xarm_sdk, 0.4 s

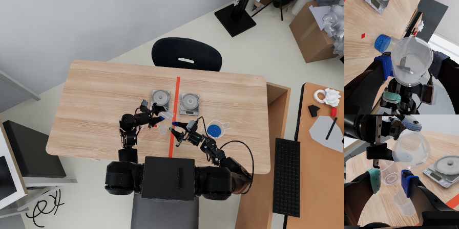R 250 -9 166, 47 88 -8, 82 -47 -33, 23. L 311 34 171, 37 -85 -38, 46 -19 87, 44. Camera -7 -4 1182, 30 0 -96, 5 -100 1
right.set_servo_cartesian([250.5, -9.0, 166.3, -103.2, -70.1, -15.8])
right.set_gripper_position(205)
left.set_servo_cartesian([310.7, 34.2, 170.9, 113.7, 18.4, 31.7])
left.set_gripper_position(397)

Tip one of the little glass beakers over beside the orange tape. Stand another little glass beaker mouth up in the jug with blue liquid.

right.set_servo_cartesian([254.6, -15.9, 181.8, -98.3, -69.1, -17.4])
right.set_gripper_position(196)
left.set_servo_cartesian([310.6, 34.2, 170.9, 113.7, 18.4, 31.6])
left.set_gripper_position(251)
